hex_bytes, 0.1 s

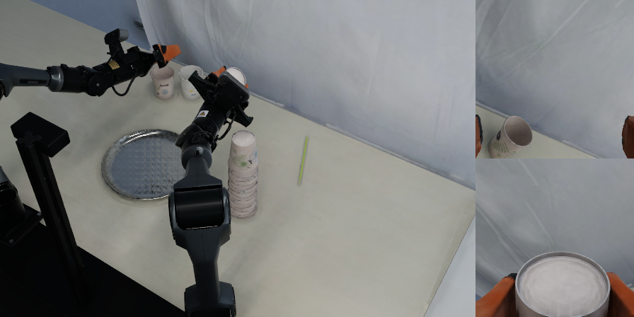R -11 875 1072, 32 6 95, 76 58 -29, 56. L -184 928 1240, 71 16 68, 61 -62 -50, 96. Camera 1215, 0 72 69, 100 0 0

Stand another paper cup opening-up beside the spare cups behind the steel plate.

7E27E38427F78158968007CB8817CE7C181075C0AD
